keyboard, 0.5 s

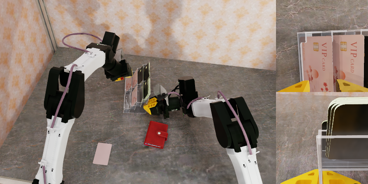R 32 824 633, -98 20 2, 1 -1 100, 2. L -56 791 772, 40 85 33, 91 -42 -1, 27. Camera 868, 0 76 65, 100 0 0

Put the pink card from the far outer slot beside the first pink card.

R> x2 L> d3 f5 w1
